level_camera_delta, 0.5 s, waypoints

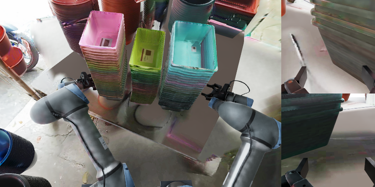R 499 1105 633, -75 36 56, 60 0 80, 88. L -286 1128 723, 74 43 52, 58 -1 -82, 87. Camera 1188, 2 88 47, 100 -2 0

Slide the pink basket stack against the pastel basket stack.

R500500501500500500500 L511495502500501500501
